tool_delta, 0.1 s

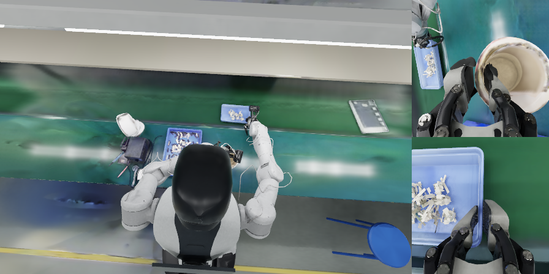R 348 1218 652, 1 65 76, 100 6 -7, 6. L 171 1067 321, 66 72 22, -20 46 -87, 11. Camera 1234, 1 93 37, 100 -1 0

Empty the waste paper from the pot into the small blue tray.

R495500509500500500494 L502520524481511481489
